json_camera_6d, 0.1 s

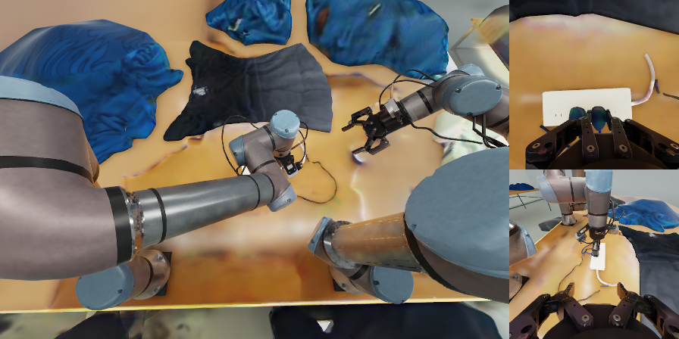R 322 -97 650, -67 40 63, -19 -91 38, 88. L 78 -8 771, -1 37 93, 100 -3 2, 33. Camera 764, 1 -38 -92
{"right": {"position": [0.322, -0.097, 0.650], "rotation": [-0.720, -0.129, -0.682, -0.194, -0.906, 0.376], "gripper": 0.088}, "left": {"position": [0.078, -0.008, 0.771], "rotation": [-0.035, -0.929, 0.368, 0.999, -0.030, 0.020], "gripper": 0.033}}

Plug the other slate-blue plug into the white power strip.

{"right": {"position": [0.322, -0.097, 0.650], "rotation": [-0.720, -0.129, -0.682, -0.194, -0.906, 0.376], "gripper": 0.087}, "left": {"position": [0.077, -0.005, 0.775], "rotation": [-0.034, -0.929, 0.369, 0.999, -0.028, 0.022], "gripper": 0.000}}
